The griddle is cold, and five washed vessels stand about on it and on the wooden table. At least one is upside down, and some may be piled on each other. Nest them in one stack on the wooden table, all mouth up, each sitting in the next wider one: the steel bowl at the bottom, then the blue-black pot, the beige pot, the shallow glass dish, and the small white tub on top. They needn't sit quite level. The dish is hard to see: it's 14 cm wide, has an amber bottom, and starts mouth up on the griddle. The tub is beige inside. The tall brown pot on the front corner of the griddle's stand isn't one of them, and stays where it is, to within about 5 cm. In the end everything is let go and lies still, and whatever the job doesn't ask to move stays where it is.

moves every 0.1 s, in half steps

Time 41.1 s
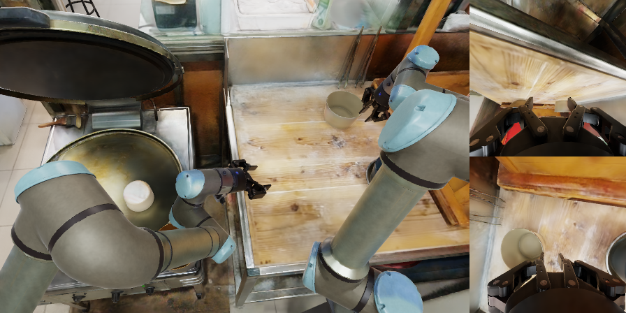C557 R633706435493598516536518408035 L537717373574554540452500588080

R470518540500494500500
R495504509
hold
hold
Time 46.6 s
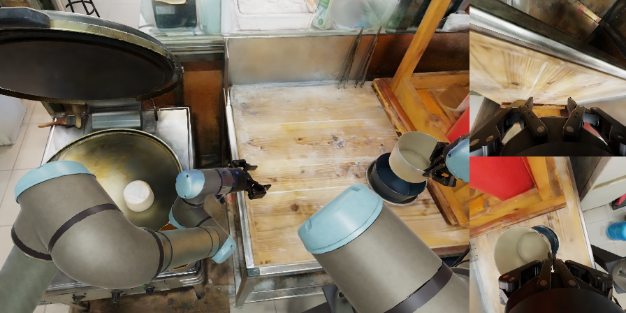C557 R649680356502598517487518402004 L537717373574554540452500588080

R511614506
R505644504
R494636498
R489596494
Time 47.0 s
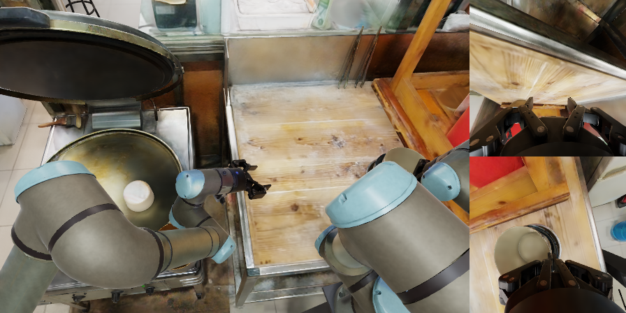C557 R650703356502598517487517402004 L537717373574554540452500588080

R493544497
R497510497
R500502500
R500500500
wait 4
L484496510500498500500
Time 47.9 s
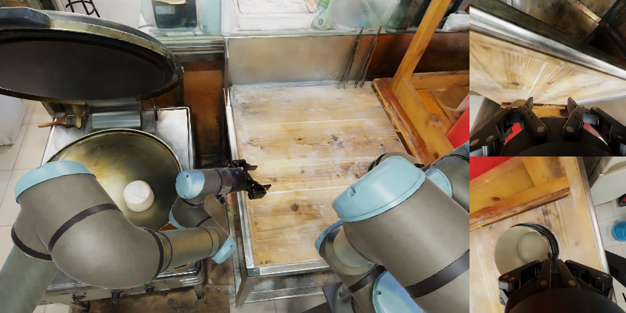C557 R649707356502598517487517402004 L537717373574554540452500588080

L439484538500490500500
L371466576500480500500
L301446606500468500500
L237434621500458500500
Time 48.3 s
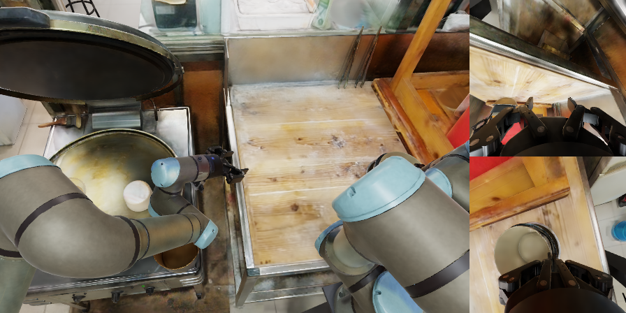C557 R649706356502598517487517402004 L511710388567554551440500580080

L316454578500470500500
L285452568500466500500
L228442560499458502500
L259448552500464500500
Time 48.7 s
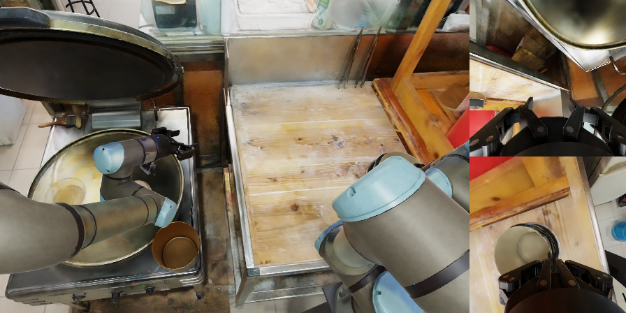C557 R649706356502598517487517402004 L465700401553554565422500563080

L251448527500462500500
L212446503500456500500
L244450498500460500500
L262454472500464500500
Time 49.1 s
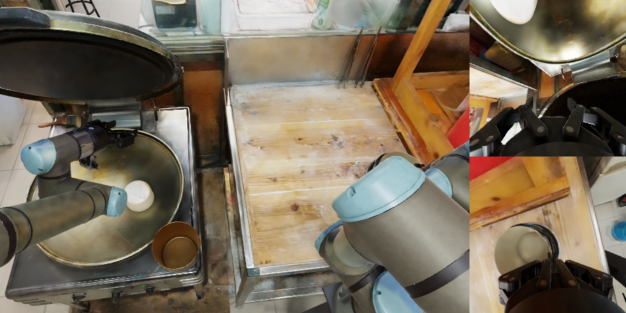C557 R649706356502598517487517402004 L420691402535554576409500542080

L243456449500460500500
L276460452500464500500
L310466439500468500500
L313470423498466499500
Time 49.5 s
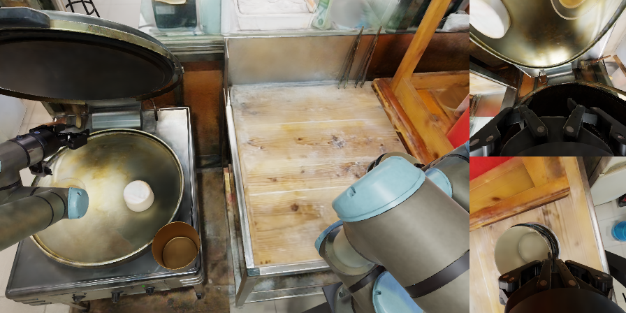C557 R649706356502598517487517402004 L380684392517554582402500521080

L272462397500460500500
L339474416500470500500
L402484443500482500500
L462494474500492500500
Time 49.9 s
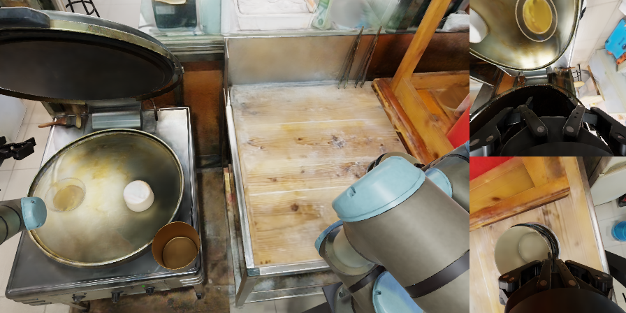C557 R649706356502598517487517402004 L352680379503554584400500503080

L491498492
hold
hold
hold
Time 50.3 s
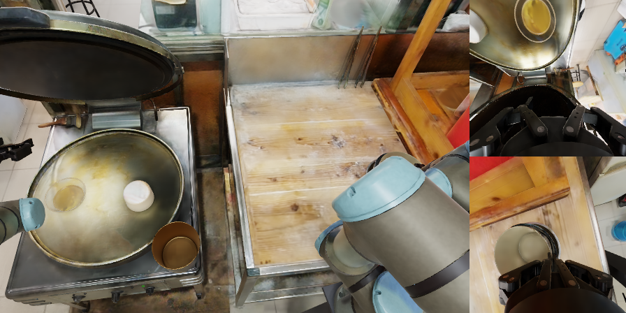C557 R649706356502598517487517402004 L351680378502554584400500503080

R500500500500500500532
R500500500500500500532
R498490499500500500532
R498482496500500500521
